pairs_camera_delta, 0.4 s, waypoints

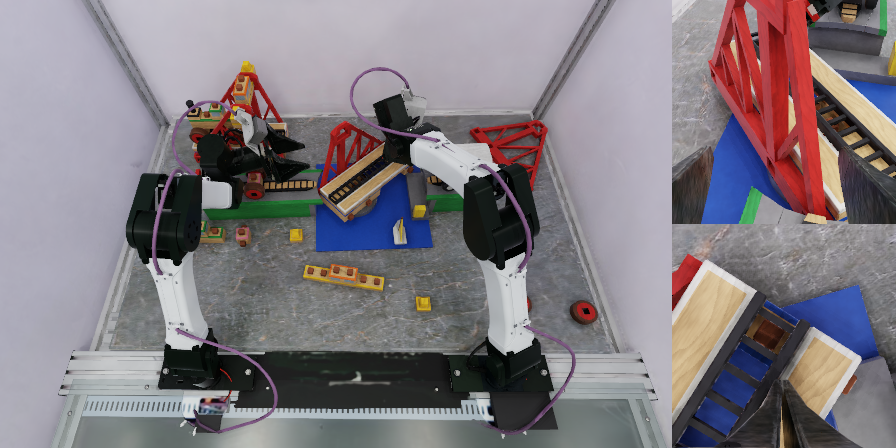R 166 -185 973, 21 -27 94, 96 25 -14, 0. L -82 -165 881, 96 -27 2, 25 84 -48, 60. Camera 850, -3 -49 -87

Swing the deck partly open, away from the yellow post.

R: position x=-10 y=+6 z=+23 rotation rx=-1.9 ry=+0.1 rz=-2.0 | L: position x=+0 y=+0 z=+0 rotation rx=+0.0 ry=-0.6 rz=-0.7 grip=+1
